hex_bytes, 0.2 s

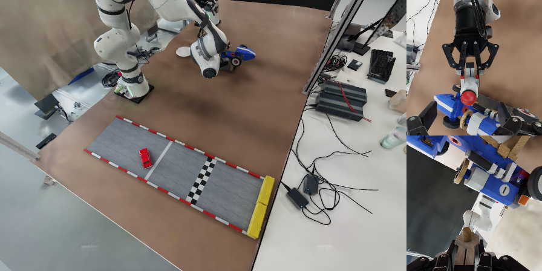R 65 601 1103, 12 6 99, -88 46 8, 32. L 15 507 1148, 42 84 -34, -88 48 8, 85. Camera 869, -1 83 56, 100 2 0

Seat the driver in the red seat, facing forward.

800800800800800800FFF7F87F78CE80B8187E6742
